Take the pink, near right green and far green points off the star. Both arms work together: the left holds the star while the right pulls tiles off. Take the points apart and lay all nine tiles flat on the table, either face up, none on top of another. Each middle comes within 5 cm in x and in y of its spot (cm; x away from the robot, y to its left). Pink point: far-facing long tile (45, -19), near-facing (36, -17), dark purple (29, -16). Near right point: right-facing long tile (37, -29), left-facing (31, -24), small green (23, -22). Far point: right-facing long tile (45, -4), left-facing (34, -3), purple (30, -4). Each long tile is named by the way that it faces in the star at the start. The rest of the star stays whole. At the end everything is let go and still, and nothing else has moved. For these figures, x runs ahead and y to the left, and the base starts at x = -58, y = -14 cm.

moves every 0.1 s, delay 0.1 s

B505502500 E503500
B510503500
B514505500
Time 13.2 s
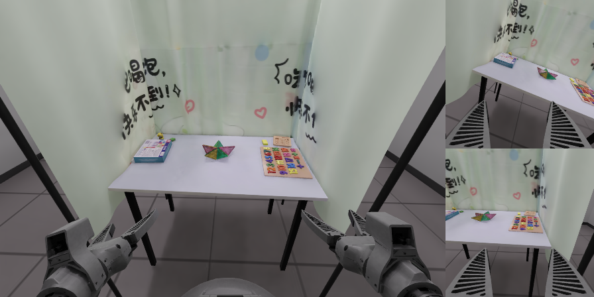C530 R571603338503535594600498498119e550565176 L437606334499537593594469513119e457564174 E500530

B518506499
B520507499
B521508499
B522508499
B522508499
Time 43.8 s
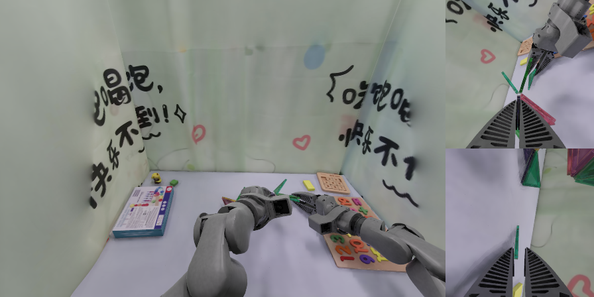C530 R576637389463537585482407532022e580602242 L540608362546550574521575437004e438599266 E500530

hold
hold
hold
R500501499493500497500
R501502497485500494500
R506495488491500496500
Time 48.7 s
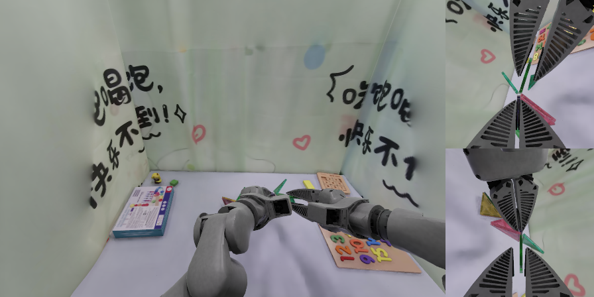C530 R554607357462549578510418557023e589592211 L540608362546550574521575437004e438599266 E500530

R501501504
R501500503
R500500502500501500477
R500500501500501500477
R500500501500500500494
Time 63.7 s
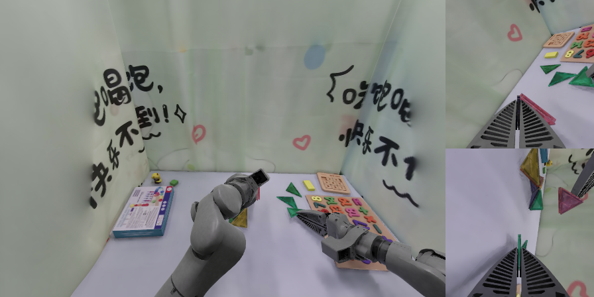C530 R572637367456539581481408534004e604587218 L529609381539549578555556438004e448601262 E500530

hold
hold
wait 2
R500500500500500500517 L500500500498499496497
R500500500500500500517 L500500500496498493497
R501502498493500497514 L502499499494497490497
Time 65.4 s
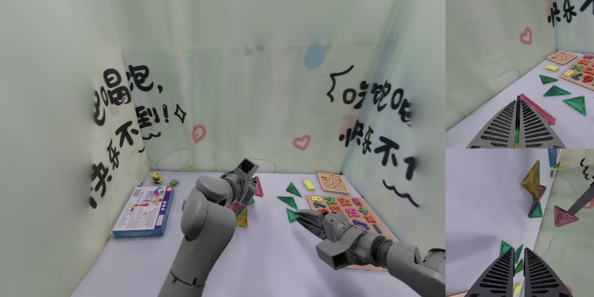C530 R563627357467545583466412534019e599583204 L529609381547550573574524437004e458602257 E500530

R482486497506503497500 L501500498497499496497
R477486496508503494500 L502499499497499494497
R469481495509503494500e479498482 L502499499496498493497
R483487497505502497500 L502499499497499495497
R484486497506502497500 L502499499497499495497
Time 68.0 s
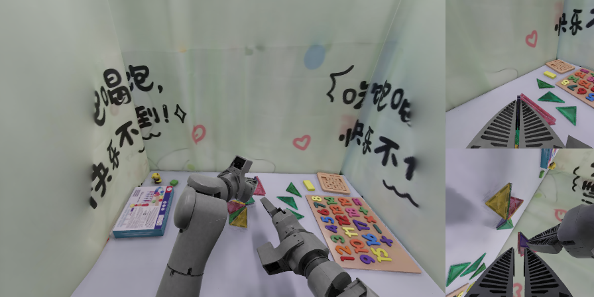C530 R535612358481526595451414513019e576587196 L529609381551550570579507439004e461602256 E500530

hold
R497504507502500496500
R494509515503499493500
R494507519502499496500
R496503519
R496503518
R495504517
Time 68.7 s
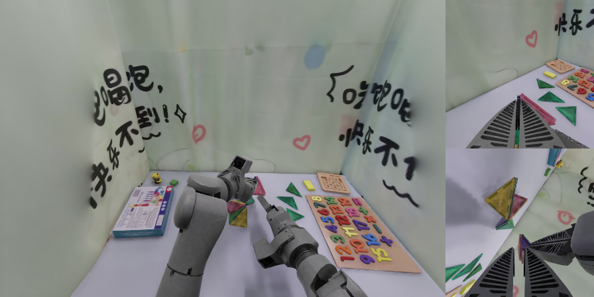C530 R534616366482524595445417511019e574592202 L529609381551550570579507439004e461602256 E500530

R495504517
R495504517
R495503512
R496501507
R497501502
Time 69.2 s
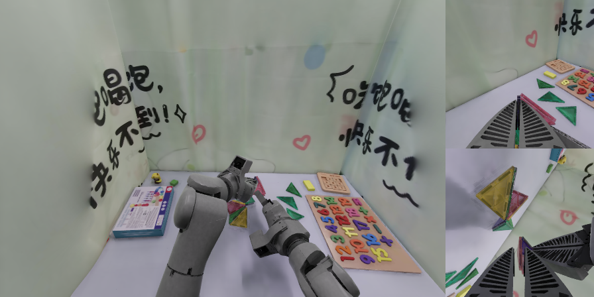C530 R533617372482524595445417511019e572595208 L529609381551550570579507439004e461602256 E500530

R498501501
R498501500500500500481
R498501500500500500481
R498501500500500500495
R498501500499500500495
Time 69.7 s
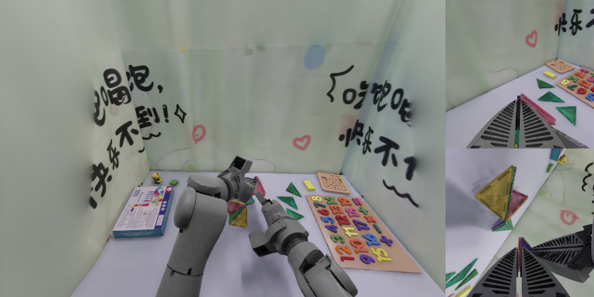C530 R533617372482524595445417511005e572596209 L529609381551550570579507439004e461602256 E500530

R499501500499500500495
R500501499
R502502498
R504504497
R505505496
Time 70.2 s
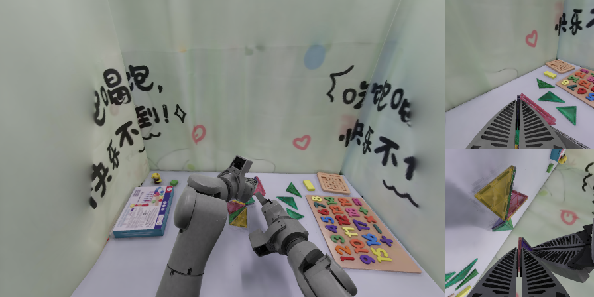C530 R533617372482524595445417511005e572596209 L529609381551550570579507439004e461602256 E500530

R508507496
R510508495
R519511497499501503495
R527514498498502505495
R528515510497503507495 L497501498497499494497
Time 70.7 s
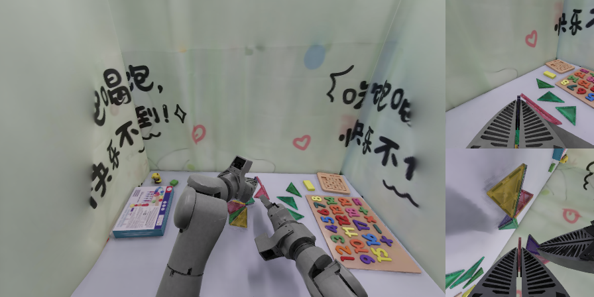C530 R540622371482525595449415513005e574595208 L529609381551550570579507439004e461602256 E500530

R524513522497504509495 L495502496494497488497
R516506522498503507495 L497503495495498489497
R514502526498503507496 L500503494495498490497e500501491
R514503531497504508496 L499503495495498490497e499501492
R516503536498505509496 L494505496494497490497
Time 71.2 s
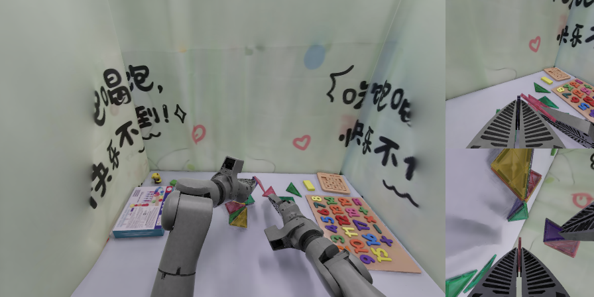C530 R548627382484528595462410521005e574598216 L527609380556545569581488442004e463602252 E500530

R511500526499503507496 L497504496496498493497
R512500526498503506496 L500502495496499492497
R513503531497504508496 L499502495495499490497e500501494
R516503536498505509496 L499502496495498489497e500501494
R511500526499503506496 L498503497496498494497
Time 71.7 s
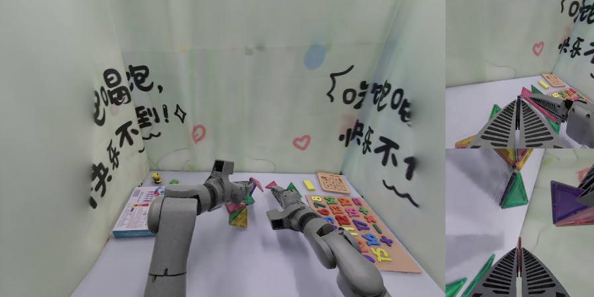C530 R554630396486530594476407526005e571602230 L525610379561541568579471446004e464602248 E500530

R511500526498503507496 L498504497495498493497
R512503529497504508496 L499502497495498491497
R514502531498504508496 L501503496495498490497
R511500525499503506496 L502504496496499492497e496501495
R509501520499503505496 L502503497495499492497e494502497
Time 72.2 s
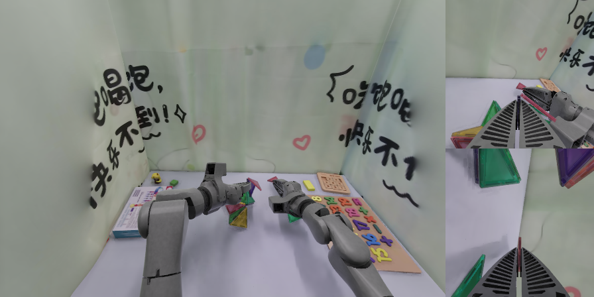C530 R560632408488532594488406531005e569604243 L525610378564536567576457451004e466602246 E500530

R506503516499502504496 L497506497495498493497
R506503513499502504496 L499503498496498493497
R506502511499502503496 L502503497496499493497
R505501509 L503502497496499494497e494501498
R504500506 L502503497497500496497e489503499
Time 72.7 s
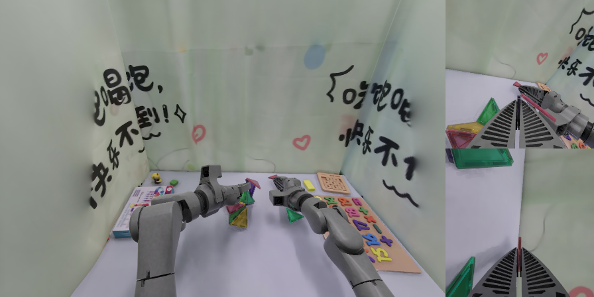C530 R562634414488534593494406533005e567604249 L524610378567533567571445456004e466602245 E500530

R503501503 L497506498498499497497
R502502502 L499503499497499495497
R501504501 L501503498496499494497e498500497
R501504501 L502502497496499493497e495501497
R500505501 L499504498496499494497
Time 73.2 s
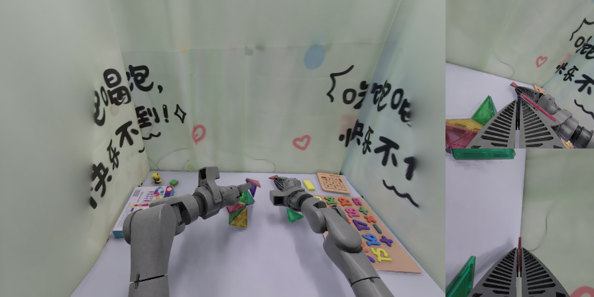C530 R562635415489534594494406533005e567603250 L523611378568530567568438460004e465602244 E500530

R500503501 L500505497497499496497
L502503497
L502502498e494501499
L502501499e493501500
L500504499
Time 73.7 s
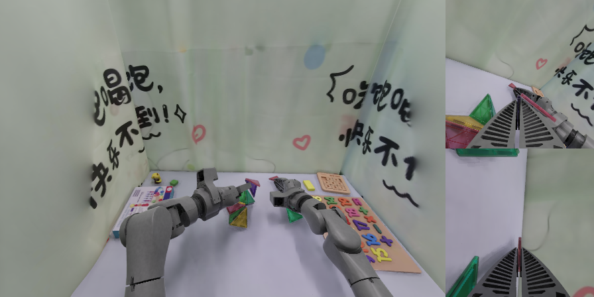C530 R563637415489534594495406533005e567603250 L523611378568529567565434462004e464602243 E500530

L501501499
hold
hold
hold
hold
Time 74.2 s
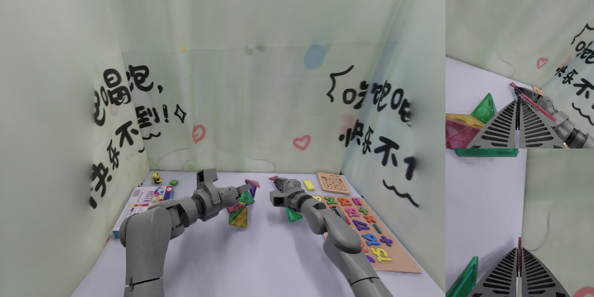C530 R563636415489534594495406533005e567603250 L523612377568529567565434462004e463603243 E500530

hold
hold
R500500500500500501518 L500500500498500497497
R500500500500500501518 L500500500497499494497
R501502498492500499515 L502499500496498492497
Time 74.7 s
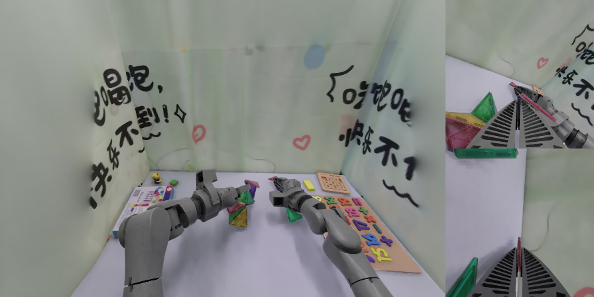C530 R562636415488533594495406533013e567603250 L523612377568529567564432464004e463603243 E500530

R502503496484501498500 L503498500496498492497e498500496
R504496486490501499500 L502499499496498492497e494501496
R505494476 L497504499496498494497
R506492468499499500500 L499502500496498493497
R503484468498498501500 L502500500496499492497
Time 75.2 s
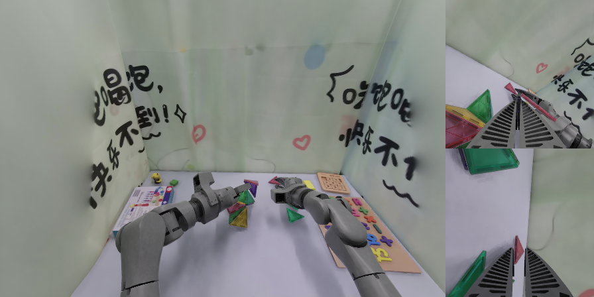C530 R563635407489546588494411546021e569603249 L523612378569524568555421471004e464602241 E500530

R494478472497493503500 L503499499497499493497e496501497
R487478474495489505500 L502498499497499493497e492502496
R489481480496490504500 L498503500498499496497
R489480480496490505500 L499503500498499496497
R486478477495488506500 L500500500497498495497
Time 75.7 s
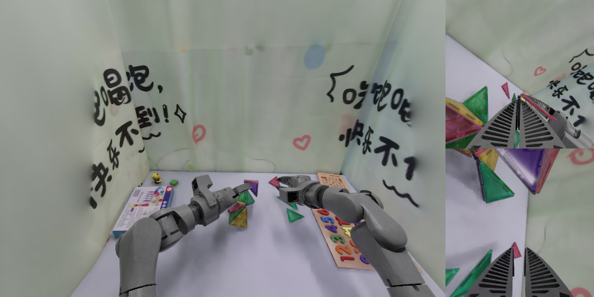C530 R557624395471550582495414551021e576603245 L523613377571519568547415476004e463602240 E500530

R489480481496489504500 L501499500497498495497e494501497
R496489492499494501500 L502499499499500497497e490502498
R501496499e509498501 L498505499
L499502500
L499502501
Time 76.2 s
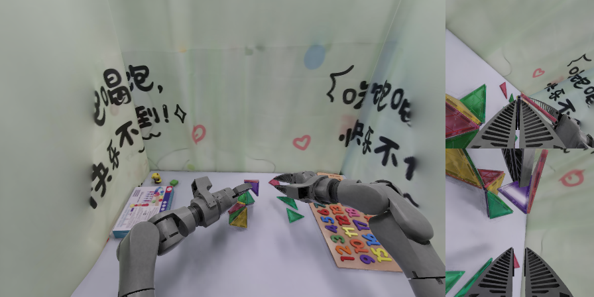C530 R554619391461551577493415552021e581602247 L524612377571517568542412478004e462603239 E500530

L499501501
hold
hold
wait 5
R493492490499495505500
R487484481498490509500
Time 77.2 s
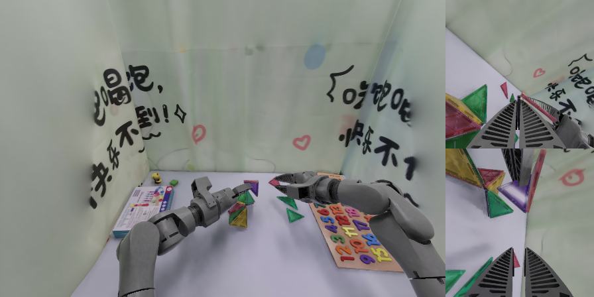C530 R554618390460550576494415553021e583601247 L524613377571518568543412478004e462603239 E500530

R488482477498488509500
R487481477499488510500
R487480478499488510500e527490501
R488481478499488510500e531487501
R489483477498488509500
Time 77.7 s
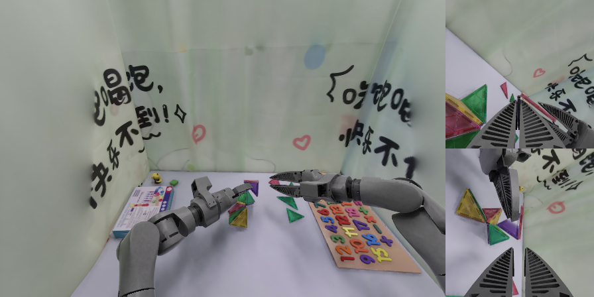C530 R545607377433540563500416554021e592598248 L524612377571518568543412478004e462603239 E500530

R488483477498488509500
R490488487499491506500
R493494496500495503500e518490502
R493496499501497501500e519490499
R497499499500498500500
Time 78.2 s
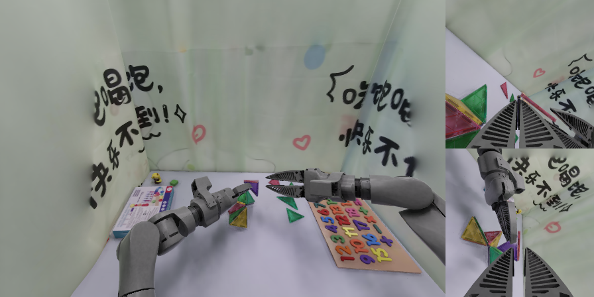C530 R539601371422534552502417556021e599594249 L524612377571518568543412478004e462603239 E500530

R496499498500498501500
R495498499
R494497499501498501500e507496501
R495497499500498502500e508495501
R499498500
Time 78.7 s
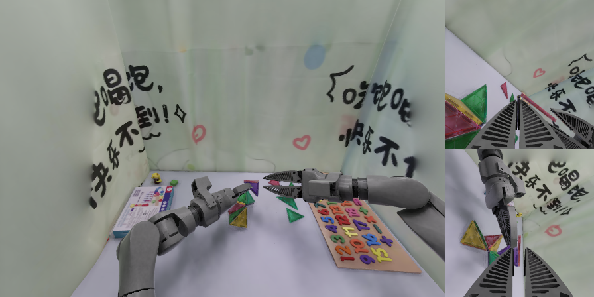C530 R537601370420532550502418557021e602593250 L524612377571518568543412478004e462603239 E500530

R500498501
R500498501
R500498500
R500498500
R500498500
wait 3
R492502505
R483505510499499500500
R481508512
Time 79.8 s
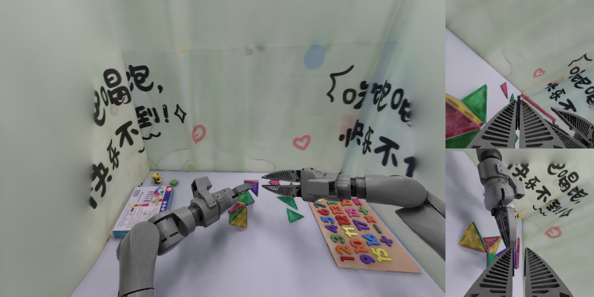C530 R533602371418532548502418557021e602593251 L524612377571518568543412478004e462603239 E500530

R486507513
R491505509
R496503505
R499503503
R500504501
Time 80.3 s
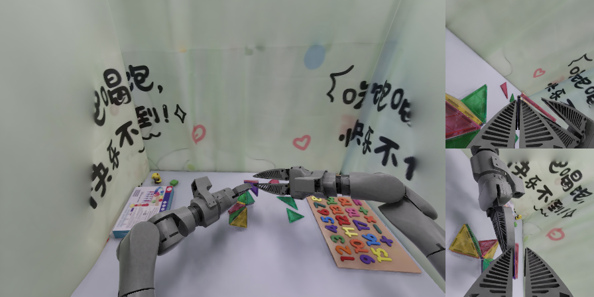C530 R529603374418532548502418557021e600594255 L524612377571518568543412478004e462603239 E500530

R500504501500501499479
R500504501500501499479
R500502501500500500494
R501502501 L500502499
hold
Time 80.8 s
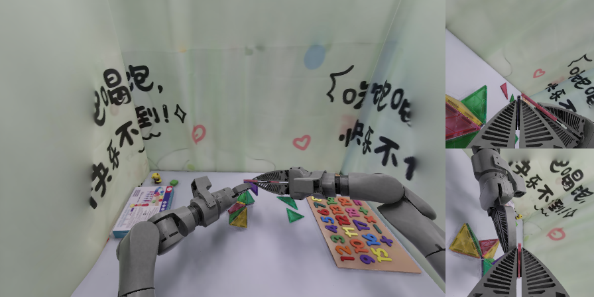C530 R529604375418532548501418557004e600594255 L523612377571518569543412478004e462603239 E500530

hold
R501499501
R502497501
R502495502
R503493503
R504490504
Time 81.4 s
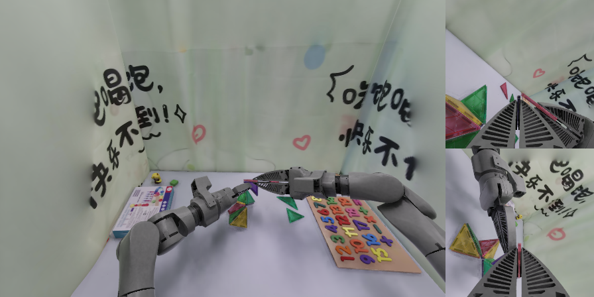C530 R529603375418532548501418557004e600593255 L523612377571517569543412478004e462603239 E500530

R504489504
R506492511502501497496
R509494520504502495496e507494512
R507497514503502497496e506495508
R504499505
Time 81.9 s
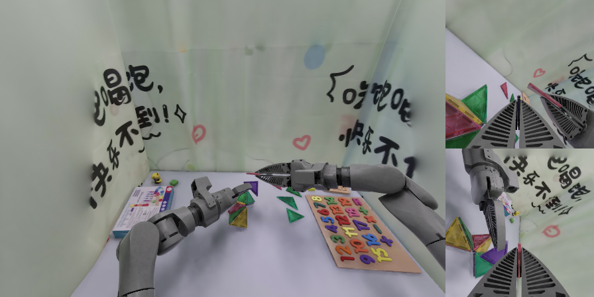C530 R532599381421533551500416555004e602592258 L523612377571518568543412478004e462603239 E500530

hold
hold
hold
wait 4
R507512507503502496496 L508506500495499499497
R515523513506504492496 L515512500490499498497
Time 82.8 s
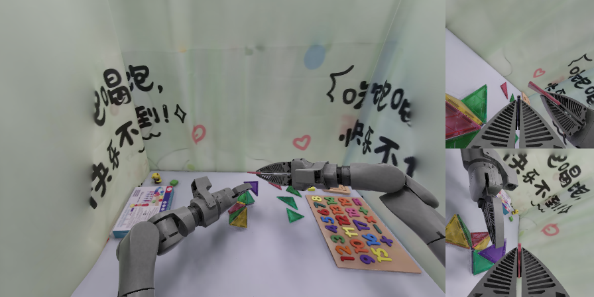C530 R533601382423535553499415553004e602592258 L524614377570520569543412481004e463602240 E500530

R514523512506503493496 L518509500490499497497
R514523512506504493496 L519507501491499497497e504499506
R516526514507504492496 L519511501490499498497
R514523511506504493496 L515512502491499499497
R514523511506504493496 L517510502491499498497
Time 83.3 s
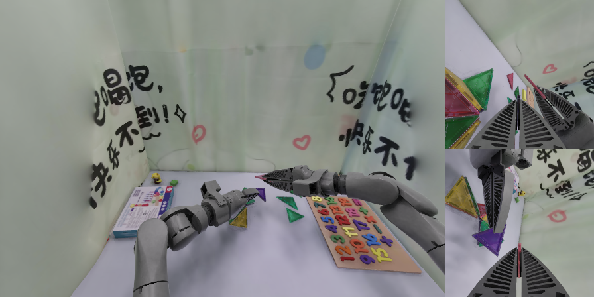C530 R542613389433539563489411543004e601593256 L532621377570529565540408498004e468601243 E500530

R515526513507504492496 L518511502490499498497
R513524511506503493496 L516510502491499498497
R512524510505504493496 L517509502491499498497
R512525512506504493496 L517510502491498498497
R511524511506504494496 L516510502492499498497
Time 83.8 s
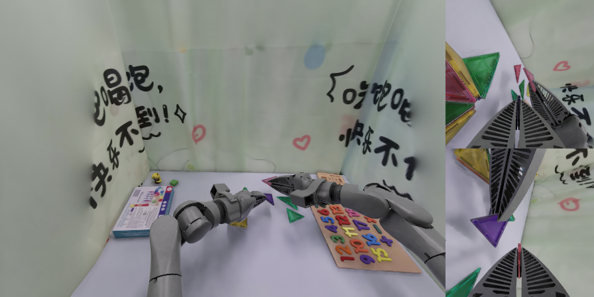C530 R551625396444539573479408533004e599594254 L541627377570538561536408515004e469601246 E500530

R506515506503502497496 L509505502495499499497e493502507
R501506501 L510505502495499499497
R499502499 L509511502494499500497
R498501499 L512509502494499499497
R498501499 L507501503497499499497e488502508
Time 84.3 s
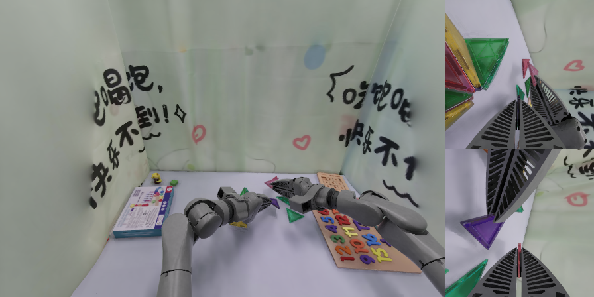C530 R553628398446539575477408531004e598595253 L546632377570543558535410526004e468601249 E500530

R498501499 L505502502498500499497e481504507
R498501499 L498510502
R498501499 L501508501498500501497
L503503501
L503502502e480503506
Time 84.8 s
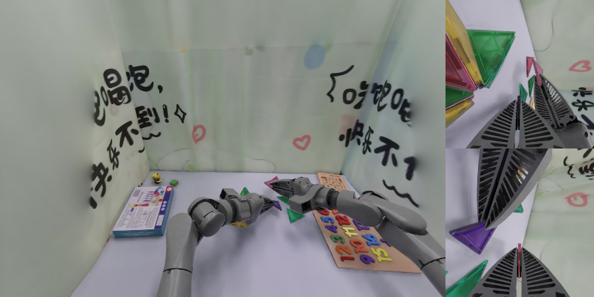C530 R552629398446539575477408531004e598595253 L547634377570545556534411529004e463602252 E500530

L502503502e474503507
L494510503
L497507502
Le489501503
Le490501503
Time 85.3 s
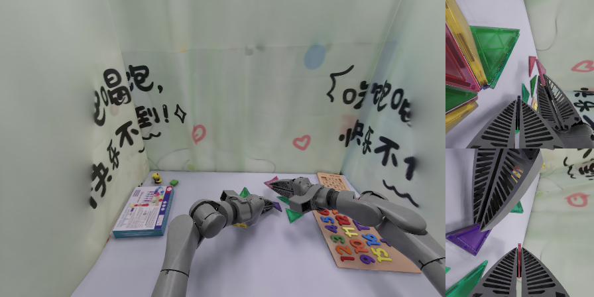C530 R552629398446539575477408531004e598595253 L548636377570544556534410529004e458603253 E500530

L498500502
L499499502
L501498501
hold
hold
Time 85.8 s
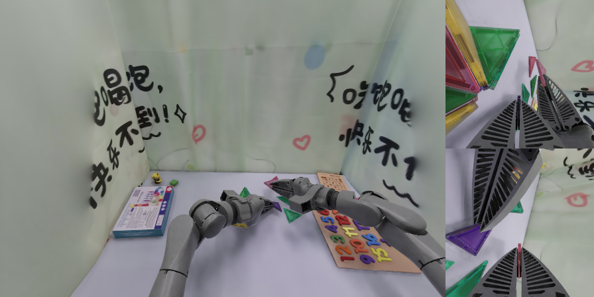C530 R552629398446539575477408531004e597595253 L548636377570544556534410528004e456603254 E500530

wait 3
R499502500 L499500501500500499519
R497504500 L499500501500500499519
R496509499 L498502499495500506515
R496513499 L497504497490500513500e502496522
R496516498 L492494493494500508500e490499511
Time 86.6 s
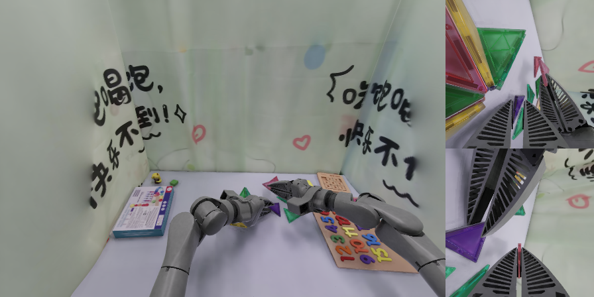C530 R550631397446539574477408531004e597596253 L547638376567552553539414533021e456603255 E500530

R496516498 L476495490499499503500
R497513499 L475491487502500503479
R498510500 L481484488503501505479
R501505501500501500520 L485483497507503510495e483500503
R502502501500501500520 L488487502510504514500e481498510
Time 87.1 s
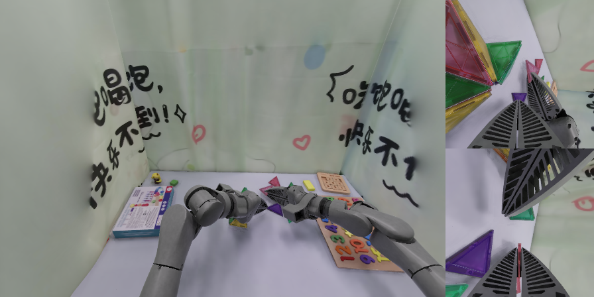C530 R548637396446539574477408531007e595596252 L540631371561558553550419531000e451603256 E500530

R503499500493501495516 L484491508512503516500
R504497499487501490500 L484491508512503516500
R510488492492500493500 L486493507511504516500
R517488484 L487494507511504516500
R515488482501497499519 L486494507512504516500
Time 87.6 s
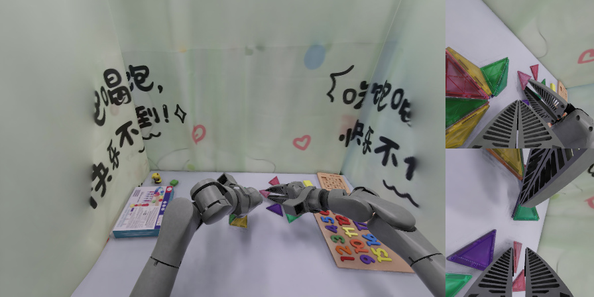C530 R550636393450552569469414542023e597595254 L534627374549562561570430515000e446602260 E500530

R505485485502494498519 L486495507512504516500e500500501
R495485495505488496511 L487496507512504516500e503501499
R488490501507484496500 L492496504511504515500
R488492505508482495500 L490496503511504516500
R489490507508482494500 L487496506511504516500
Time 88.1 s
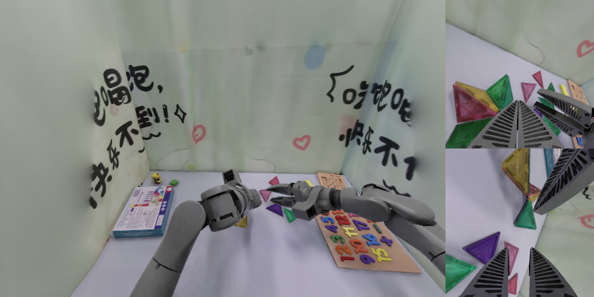C530 R548632388438550561457414527041e603591258 L528625377535560572589454496000e444601262 E500530

R489489508508483494500 L486497507511504516500e501501496
R489488509509483495500 L486498507512504516500e503502492
R489489508509483495500 L492502501510505515500
R489488509508483495500 L491503502510505516500
R490489509507483495500 L486503506511504516500e491499499
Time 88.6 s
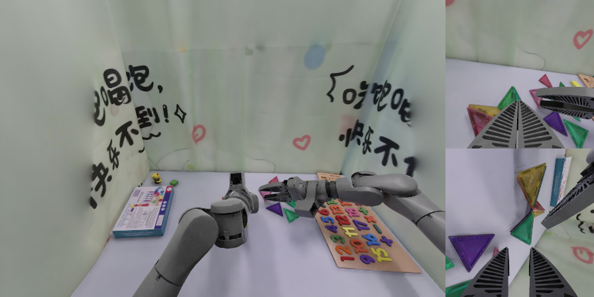C530 R541631388427549547446416503041e605585273 L523624379525554580596479484000e442601262 E500530

R493488510507485495500e505474537 L487501507510503514500e495500495
R497488509505490497500e507477525 L494505500505502509500
R503489512505491496500 L497504500502501504500
R501494510505490495500 L498503501
R497492509505490495500 L499502500e507503491
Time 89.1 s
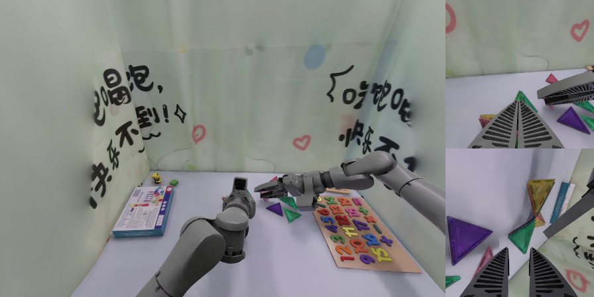C530 R537632389421553531440422482041e605575288 L519624381520548585598497479000e439601261 E500530

R496492509505490495500 Le509504490
R496494507505489495500e498478523 L501504497
R496493508505489496500e497477523
R502489513505494497500
R501488513503499499500
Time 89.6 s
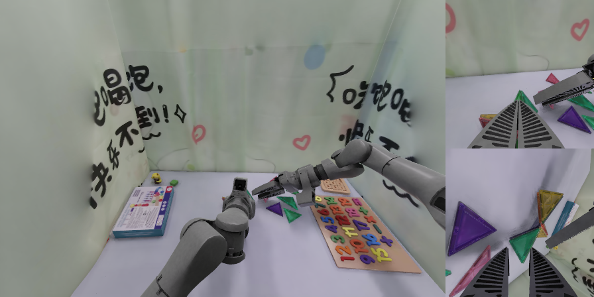C530 R535632389421558520439428467041e603568297 L519624381520548585598498479000e441602259 E500530

R500494506 Le507502494
R501498503 Le506502494
R500497502
R500497502
R500497502
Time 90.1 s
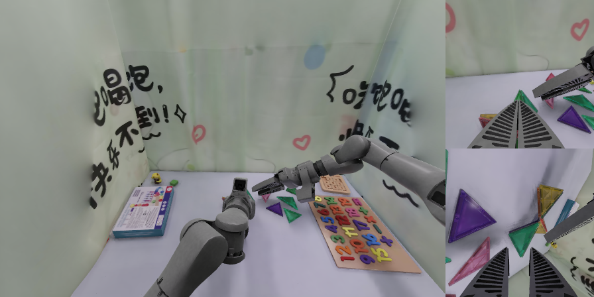C530 R535631391421558520438429467041e603566299 L519624381520548585598498479000e442602258 E500530

R500497502
R500498501
hold
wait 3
L500506504
L501511507501501501500
